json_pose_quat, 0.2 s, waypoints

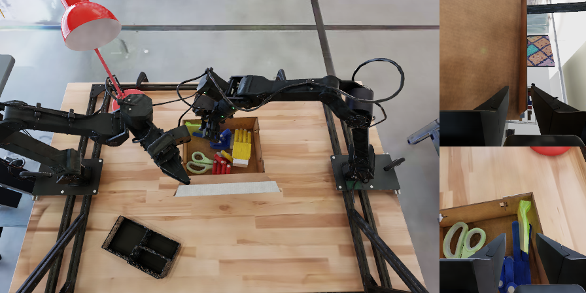R 148 47 113, 6 54 -84, 99 -14 -2, 34. L -83 79 259, -75 -66 -10, -10 -4 99, 23. Camera -253 8 834, 40 -2 -92, -2 -100 1
{"right": {"position": [0.148, 0.047, 0.113], "rotation": [0.193, -0.727, -0.625, -0.210], "gripper": 0.034}, "left": {"position": [-0.083, 0.079, 0.259], "rotation": [0.617, 0.669, -0.319, -0.266], "gripper": 0.023}}

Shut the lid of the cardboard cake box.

{"right": {"rotation": [0.192, -0.727, -0.625, -0.210]}, "left": {"position": [-0.080, 0.091, 0.260], "rotation": [0.618, 0.666, -0.324, -0.265], "gripper": 0.024}}
